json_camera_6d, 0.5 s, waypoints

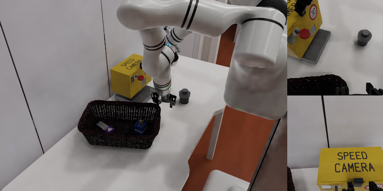R 10 -146 1113, -56 39 73, 54 -49 68, 36. L 81 30 992, 12 40 91, 97 16 -19, 46. Camera 731, 0 -81 -58
{"right": {"position": [0.010, -0.146, 1.113], "rotation": [-0.627, -0.777, -0.063, 0.539, -0.491, 0.684], "gripper": 0.036}, "left": {"position": [0.081, 0.030, 0.992], "rotation": [0.219, -0.904, 0.367, 0.969, 0.157, -0.191], "gripper": 0.046}}

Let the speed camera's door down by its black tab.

{"right": {"position": [-0.003, -0.141, 1.125], "rotation": [-0.632, -0.773, -0.060, 0.540, -0.495, 0.681], "gripper": 0.036}, "left": {"position": [0.081, 0.030, 0.992], "rotation": [0.221, -0.904, 0.366, 0.969, 0.159, -0.191], "gripper": 0.044}}
